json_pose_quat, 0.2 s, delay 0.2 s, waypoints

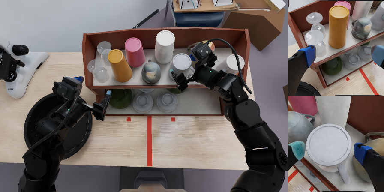R 428 -107 288, 63 50 -60, 62 -78 0, 84. L 328 173 366, 78 -38 -49, -44 -90 0, 90. Camera 150 -3 850, 28 5 -96, 0 -100 -6
{"right": {"position": [0.428, -0.107, 0.288], "rotation": [0.147, -0.845, -0.293, -0.423], "gripper": 0.084}, "left": {"position": [0.328, 0.173, 0.366], "rotation": [0.115, 0.842, -0.194, 0.490], "gripper": 0.090}}

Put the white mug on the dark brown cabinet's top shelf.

{"right": {"position": [0.428, -0.104, 0.284], "rotation": [0.150, -0.844, -0.300, -0.419], "gripper": 0.086}, "left": {"position": [0.328, 0.172, 0.366], "rotation": [0.115, 0.843, -0.189, 0.491]}}
